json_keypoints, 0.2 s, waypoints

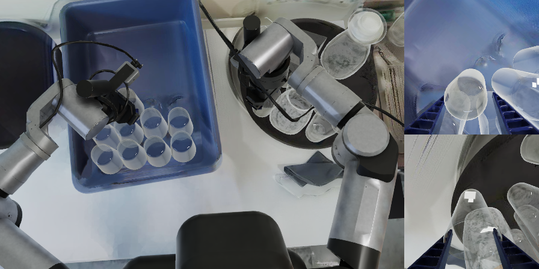R 457 -182 110, -5 -6 -100, 68 -74 1, 61. L 472 184 110, 33 -26 -91, -69 -73 -4, 67. Camera 120 12 1269, 21 -1 -98, -7 -100 0
{"right": {"points": [463.4, -175.5, 229.2, 429.6, -152.2, 109.4, 484.6, -212.1, 109.8]}, "left": {"points": [432.5, 215.3, 219.1, 442.3, 152.6, 108.3, 502.0, 215.8, 112.1]}}

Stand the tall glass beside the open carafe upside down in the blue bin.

{"right": {"points": [463.0, -175.0, 236.9, 443.1, -165.9, 117.1, 470.6, -195.8, 117.2]}, "left": {"points": [432.1, 216.8, 226.5, 441.9, 153.3, 116.3, 501.2, 216.9, 119.3]}}
